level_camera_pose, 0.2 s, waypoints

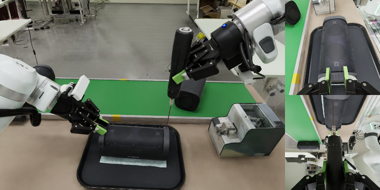R 89 252 411, -77 64 0, 0 0 -100, 37. L -126 461 418, 77 63 -6, -8 0 -100, 30. Camera 576, 1 62 79, 100 -1 0
R522563353423564500500500400037 L469615355577563494492500400030

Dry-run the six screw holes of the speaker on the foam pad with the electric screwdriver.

R531561353423564500500500400000 L468617354577564494492500400030
